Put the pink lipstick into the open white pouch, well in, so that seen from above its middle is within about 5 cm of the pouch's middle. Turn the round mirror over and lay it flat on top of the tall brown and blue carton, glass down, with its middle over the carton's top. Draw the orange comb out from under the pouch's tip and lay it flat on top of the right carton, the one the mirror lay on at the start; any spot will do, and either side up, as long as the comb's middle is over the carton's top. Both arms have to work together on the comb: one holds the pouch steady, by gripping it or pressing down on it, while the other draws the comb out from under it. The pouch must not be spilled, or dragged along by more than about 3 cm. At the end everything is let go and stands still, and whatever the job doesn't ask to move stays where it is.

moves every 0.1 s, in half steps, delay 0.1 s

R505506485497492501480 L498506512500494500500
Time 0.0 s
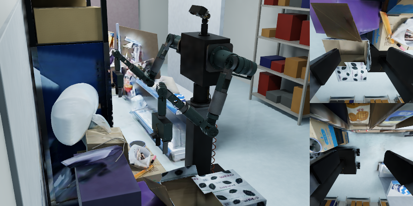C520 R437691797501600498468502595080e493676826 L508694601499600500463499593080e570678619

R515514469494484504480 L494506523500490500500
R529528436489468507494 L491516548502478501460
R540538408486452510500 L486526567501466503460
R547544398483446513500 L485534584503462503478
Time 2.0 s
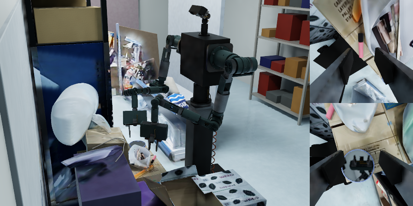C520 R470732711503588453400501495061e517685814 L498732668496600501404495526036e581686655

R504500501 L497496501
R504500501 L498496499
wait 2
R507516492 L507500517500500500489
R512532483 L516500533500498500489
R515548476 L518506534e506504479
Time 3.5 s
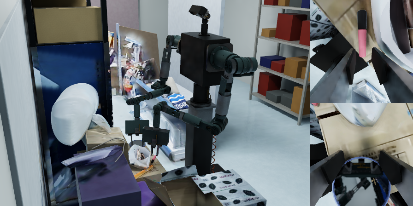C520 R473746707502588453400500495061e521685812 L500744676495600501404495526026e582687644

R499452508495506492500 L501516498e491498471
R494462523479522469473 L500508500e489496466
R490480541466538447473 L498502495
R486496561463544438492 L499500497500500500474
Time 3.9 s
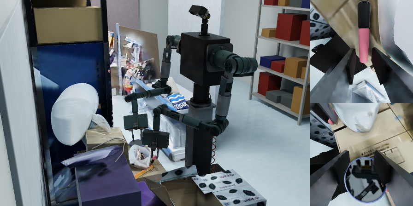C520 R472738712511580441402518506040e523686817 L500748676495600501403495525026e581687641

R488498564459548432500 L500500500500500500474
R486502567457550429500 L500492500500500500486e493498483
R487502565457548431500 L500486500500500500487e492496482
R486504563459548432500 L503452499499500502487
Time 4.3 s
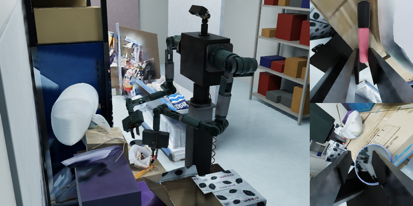C520 R469737726519547414431569523035e533689822 L500747676495600501403495525014e580686639

R485504560459548432500 L506420502
R491528550461544437500 L477422500501484503490
R495552543463540442500 L448432496501468504490
R498546529473530456500 L421458495502466505490
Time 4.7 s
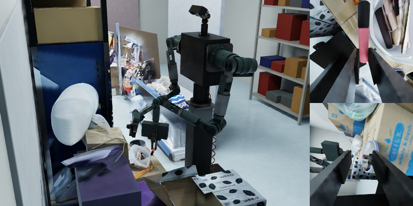C520 R466741738501512401481597511035e539689819 L497732676494600501402494517014e575685640

R498536518481520470500 L402482494502466505490e427466503
R497518509490510486500 L424496492499480502490e435468481
L446504491
L474504495
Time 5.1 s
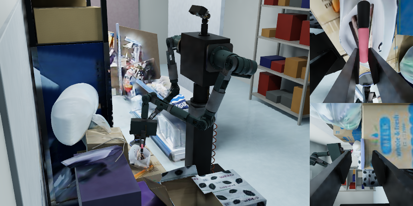C520 R467748742489501401501600501035e538689816 L481729674492600500400492498014e563679642

L494500498
hold
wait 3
R499500480500500500495 L501510498
R496502463500500500495 L502522501
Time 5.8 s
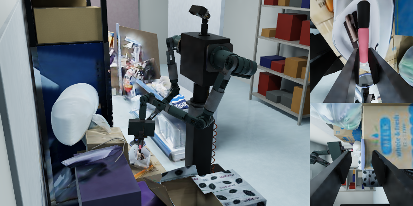C520 R467747741489501401501600501034e538689815 L479730674492600500400492498014e561678641

R494500453 L503532499
R492500450 L503538499e501498467
R495500466 L503526499e496496463
R499498485 L500514494
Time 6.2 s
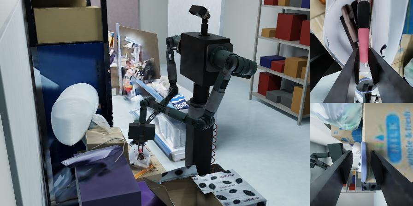C520 R465747732488500401501600500031e535688811 L479736674492600500400492498014e561678639

R500500494500500500469 L501508498499500502515
R501500498500500500469 L500502500499500502515
R500500500500500500491 L500502500500500500505e495496485
R500500500500500500492 Le494496487
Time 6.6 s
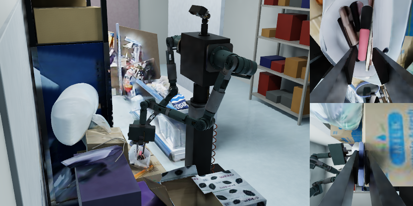C520 R465748731488500401500600500009e535688810 L479738674491600500400491498029e561678637

R500500500500500500492
R500500500500500500492
hold
hold
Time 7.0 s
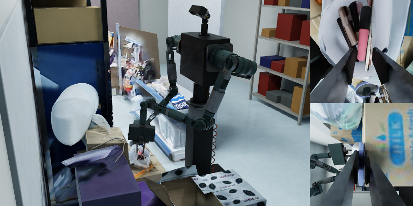C520 R465748731488500401500600500009e535688810 L479738674491600499400491498028e560678635

R499488502 L503484499
R499478502 L504470499
R501458496497500484492 L505458487498508499500
R502440490494502470492 L508448473494518500500
R502436471489504443492 L508466448489536500517
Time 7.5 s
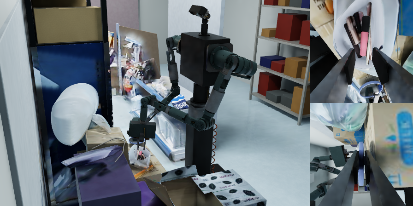C520 R464740730488500401508600499009e540688809 L480731672492600499400492503028e560677633

R505438457486504414492 L509486429483550500517
R507436451485506407492e551490482 L508492418479554499500
R508436450483506407492e550490490 L509496416479556499500
R510438448483504407492 L506502417483548500500e527498450
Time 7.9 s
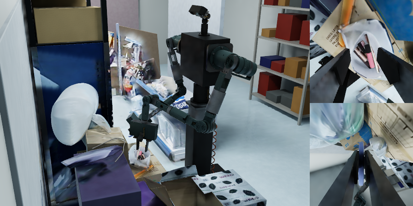C520 R465727721483498401567573487009e551686804 L482727657490599490409495541045e560674620

R506436447483506405492 L508508420485540499500e534506464
R508436448481506406492 L504524429492522499500
R507438445478504407492e530490498 L498536434498508499500
R506440443476502406492e521496506 L500528453
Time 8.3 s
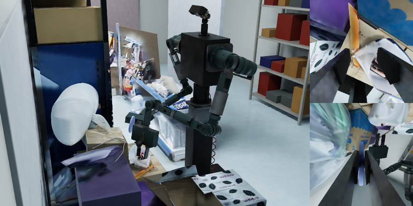C520 R466713709477498403597505477009e560682797 L482730641486598484422499563045e565673611

R513442441473500410492 L501518468e516510502
R508442441471502409492 L499510485e512512513
R507442441469502408492e519484477 L500504500
R507442441469504408492e517490495
